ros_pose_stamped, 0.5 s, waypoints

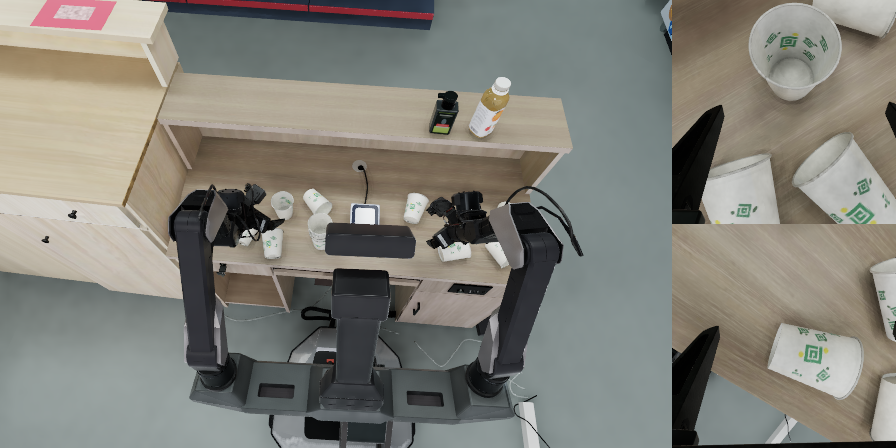R 373 -272 128, 44 13 -89, 58 -79 17, 106. L 432 257 114, 62 -45 -64, -57 -82 3, 100. Camera -142 45 1158, 46 0 -89, 2 -100 1
right_pose: {position: {x: 0.3732, y: -0.2720, z: 0.1277}, orientation: {x: 0.917, y: 0.321, z: 0.237, w: 0.011}}
right_gripper: {position: 0.1060}
left_pose: {position: {x: 0.4325, y: 0.2566, z: 0.1141}, orientation: {x: 0.866, y: -0.264, z: 0.401, w: 0.140}}
left_gripper: {position: 0.0998}

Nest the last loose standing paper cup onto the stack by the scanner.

left_pose: {position: {x: 0.4763, y: 0.2296, z: 0.0790}, orientation: {x: 0.869, y: -0.261, z: 0.401, w: 0.125}}
left_gripper: {position: 0.1005}
